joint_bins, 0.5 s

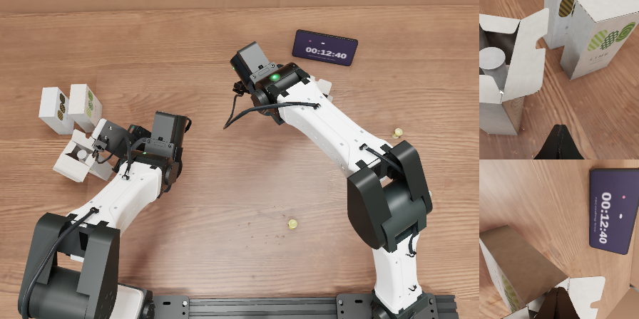R joints 32 123 101 -54 35 -36, 456 -81 119, 53 -38 -76, 72 -29 64, 0. L joints -14 92 45 -17 -53 -69, 341 302 95, 45 69 -56, 88 -45 15, 0. Camera 31 36 905, 32 1 -95, -1 -100 -1

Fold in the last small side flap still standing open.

120 112 144 105 119 121 0 128 128 128 128 128 128 0
